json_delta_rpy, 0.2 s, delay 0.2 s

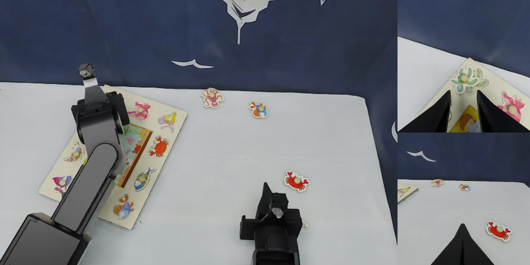R 335 -142 78, 97 -1 -26, 0 -100 1, 0. L 529 207 62, 72 25 -64, 33 -94 0, 34. Camera 96 -21 747, 47 1 -88, 3 -100 0

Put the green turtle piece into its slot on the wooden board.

{"right": {"rotation": {"roll": -0.3, "pitch": 0.2, "yaw": 0.1}}, "left": {"position": {"x": 8.8, "y": 3.3, "z": -7.9}, "rotation": {"roll": 0.1, "pitch": 0.1, "yaw": 0.1}, "grip": 0.35}}
